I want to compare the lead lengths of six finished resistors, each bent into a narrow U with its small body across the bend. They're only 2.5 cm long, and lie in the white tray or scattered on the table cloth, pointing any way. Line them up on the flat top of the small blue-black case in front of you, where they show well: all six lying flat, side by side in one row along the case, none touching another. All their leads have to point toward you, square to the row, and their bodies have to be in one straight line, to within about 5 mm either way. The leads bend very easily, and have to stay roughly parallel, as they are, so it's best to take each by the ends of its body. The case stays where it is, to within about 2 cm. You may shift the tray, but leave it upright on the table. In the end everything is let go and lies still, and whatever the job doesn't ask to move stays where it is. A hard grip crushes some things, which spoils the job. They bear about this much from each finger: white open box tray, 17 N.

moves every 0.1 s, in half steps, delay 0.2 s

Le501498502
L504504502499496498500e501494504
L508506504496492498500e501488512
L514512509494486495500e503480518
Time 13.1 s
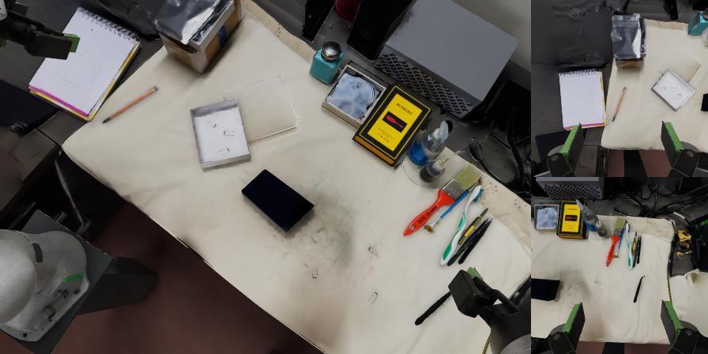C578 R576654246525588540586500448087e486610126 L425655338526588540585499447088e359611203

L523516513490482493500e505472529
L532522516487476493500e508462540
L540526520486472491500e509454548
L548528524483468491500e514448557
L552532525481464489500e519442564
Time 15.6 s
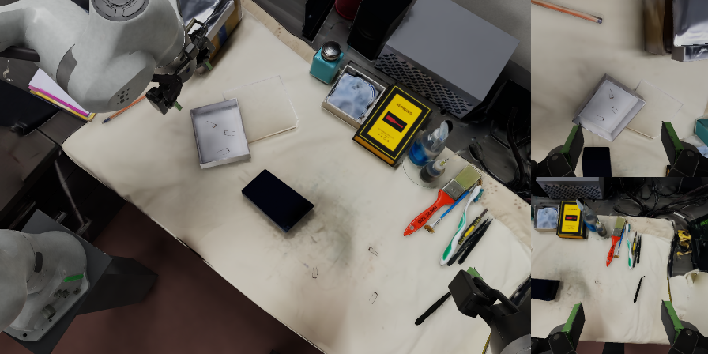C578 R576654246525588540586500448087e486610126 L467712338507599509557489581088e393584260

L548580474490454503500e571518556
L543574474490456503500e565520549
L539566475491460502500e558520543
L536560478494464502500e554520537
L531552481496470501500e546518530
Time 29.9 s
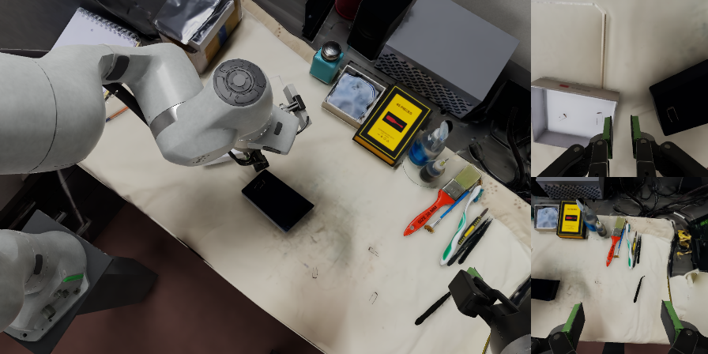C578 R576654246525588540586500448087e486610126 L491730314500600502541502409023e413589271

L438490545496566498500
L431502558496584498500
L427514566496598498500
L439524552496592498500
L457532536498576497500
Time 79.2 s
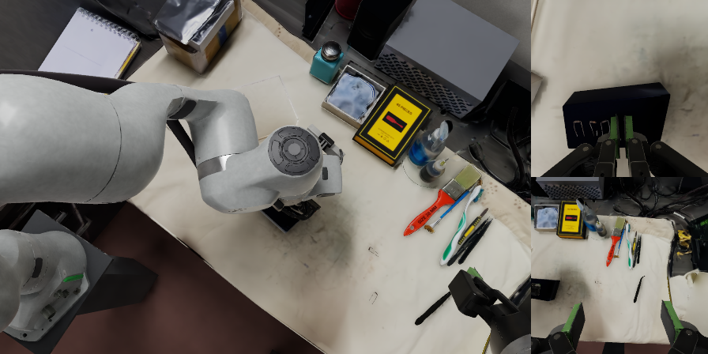C578 R576654246525588540586500448087e486610126 L510736290500600500575500433009e424593272

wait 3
L498502501
L500508500
L500510500
L500510500
L501508502502502499514
L504504502
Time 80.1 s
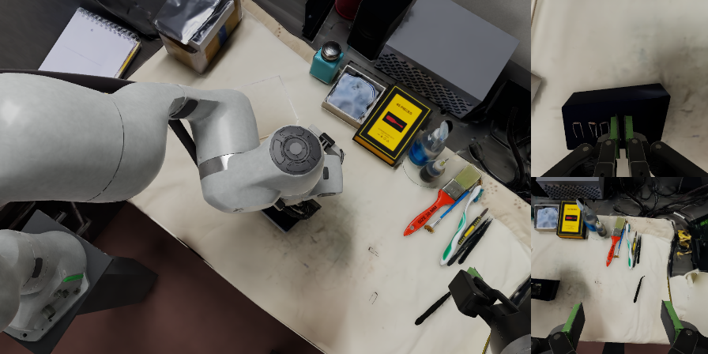C578 R576654246525588540586500448087e486610126 L510737289500600499575500434009e425593273

L504502502
L505502504502502499495
L504502502502500499490
L504502502502500499490
L504502502
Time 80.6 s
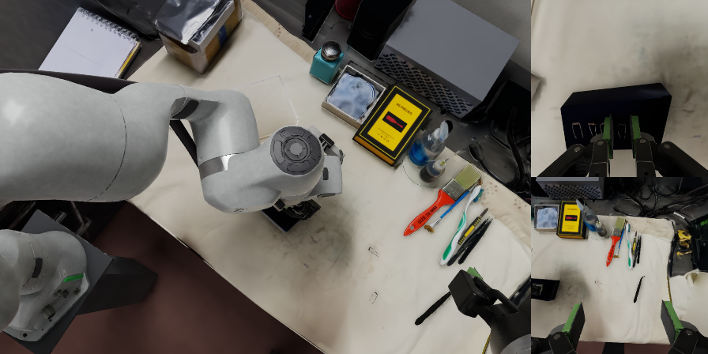C578 R576654246525588540586500448087e486610126 L510737289499600499575500433013e425594273

hold
hold
hold
hold
hold
hold
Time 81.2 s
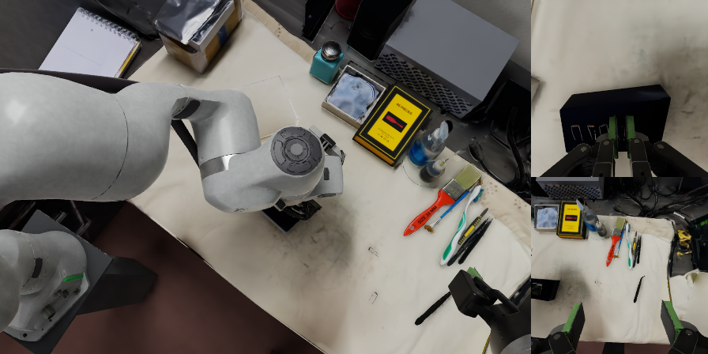C578 R576654246525588540586500448087e486610126 L511737290500600499574500433012e425594273

L500492500
L500482500
L497462500
L496442498
L475414507501498502540
L457390513500498503540
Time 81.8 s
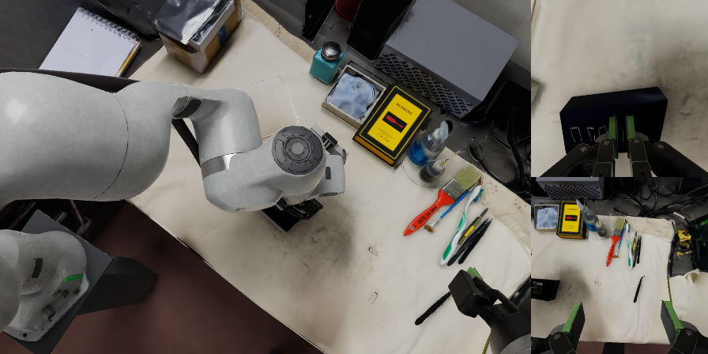C578 R576654246525588540586500448087e486610126 L512736290501600500574499433012e423593272

L416372532498500501540
L382362547497502502540
L338362568498502501540
L310366580497500500537
L292374587497500500525
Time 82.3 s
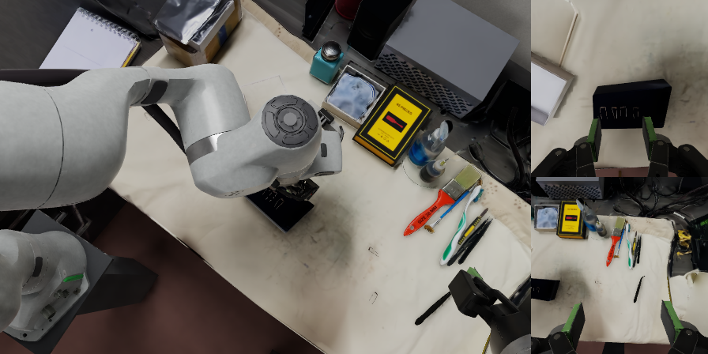C578 R576654246525588540586500448087e486610126 L503717299500600501574501433063e410588264

L286384586496500498512
L293400578
L302416571495500496500
L325440561495502496500
L343460555
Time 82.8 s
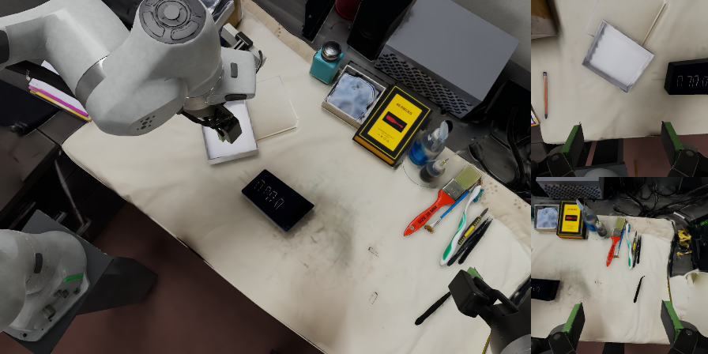C578 R576654246525588540586500448087e486610126 L468696322499600501575502434087e387584250

L380480537
L410492521
L444496500
L467496487
L480496480
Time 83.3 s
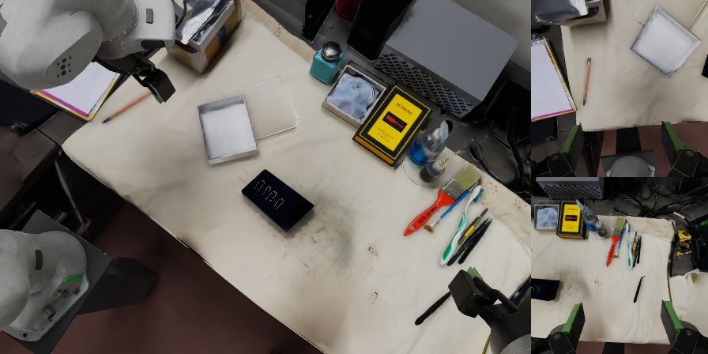C578 R576654246525588540586500448087e486610126 L447691333500600500576500435087e378586244

L481494479
L481494479
L484494482
L489494489
L494496492
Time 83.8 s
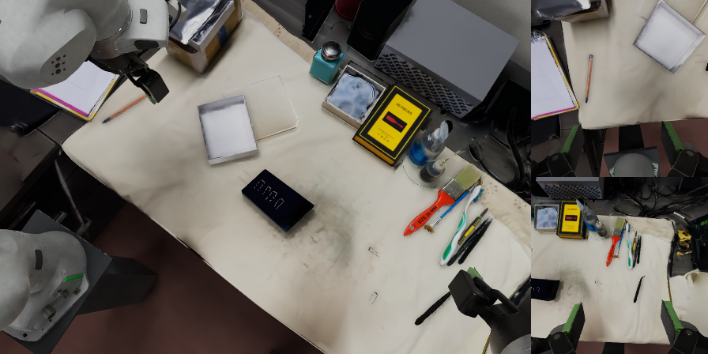C578 R576654246525588540586500448087e486610126 L445691332499600499575500433087e377586242

L499498496
hold
L506502501
L504502502
L504502502
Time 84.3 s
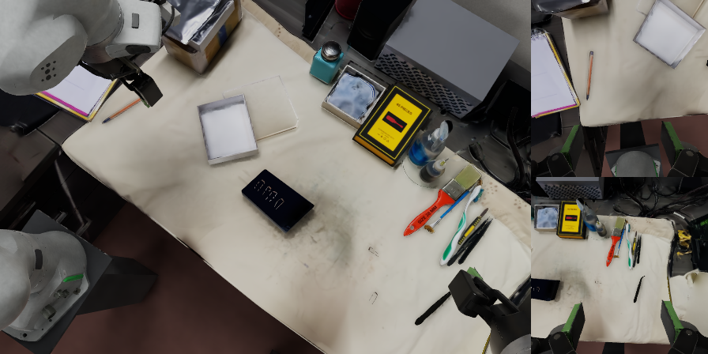C578 R576654246525588540586500448087e486610126 L444691330500600500574501433087e375587240

L504502502
L504502502
L504502502
L504502502
L504502502
L504502502
L504502502
L504502502
L504502502
L505500504
L505498504
L505498504
hold
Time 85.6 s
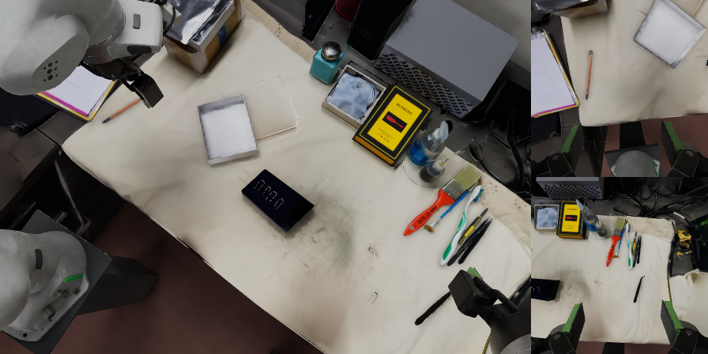C578 R576654246525588540586500448087e486610126 L444691331500600500574500433087e375586240

hold
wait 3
R501508504e504494505
R503532513495500504500e511480517
R503568528490502507500e524456537
R504614542483502511500e539430564
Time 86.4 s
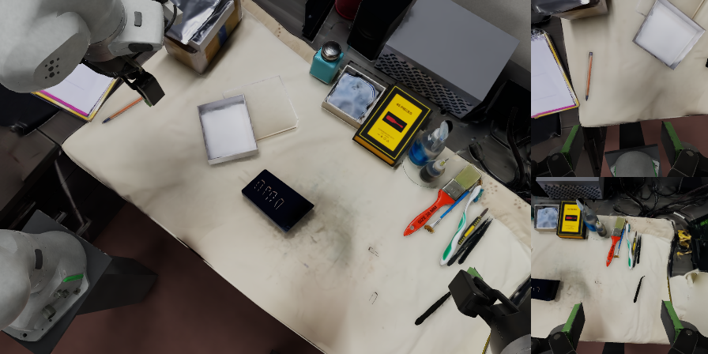C578 R576655246525588540586500448087e487608127 L445691331500600500574500433087e376586241

R501658554480504513500e558408592
R494696558475506517500e575394621
R482722549473506521500e589390643
R468738534470506523500e601398662
R455742514470506523500e607412673
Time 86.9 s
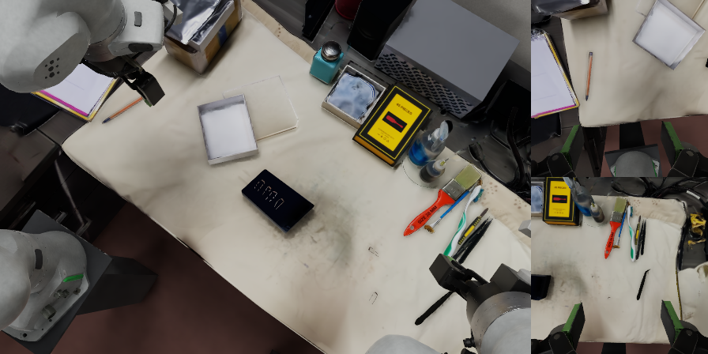C578 R576681251519594528585499447087e495598140 L445691331500600500574500433087e376586241

R442734494470508523500e609430676
R433718475473508521500e605452669
R428694462476508521500e595470657
R429662456481506517500e582486636
R438624459485506514500e563496608
